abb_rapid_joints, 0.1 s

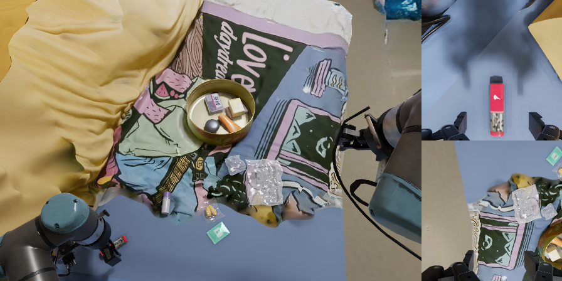R joints 68 -107 99 -101 -85 -13, 471 -328 388, 32 -4 -95, 14 99 1, 68. L joints 44 -118 151 -123 -90 -1, 253 234 44, 0 -1 -100, 71 70 0, 81. Camera 140 -76 914, 49 9 -86, 18 -98 0
T_ROB_R: MoveAbsJ [68.3,-106.6,99.0,-100.6,-85.3,-13.1], vmax, fine, tool0;
T_ROB_R: g_MoveTo 68.4;
T_ROB_L: MoveAbsJ [43.9,-118.3,151.4,-123.3,-90.2,-0.6], vmax, fine, tool0;
T_ROB_L: g_MoveTo 81.3;

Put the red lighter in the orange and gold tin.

T_ROB_R: g_MoveTo 68.6;
T_ROB_L: MoveAbsJ [44.0,-113.5,154.4,-131.0,-90.2,-0.4], vmax, fine, tool0;
T_ROB_L: g_MoveTo 82.0;
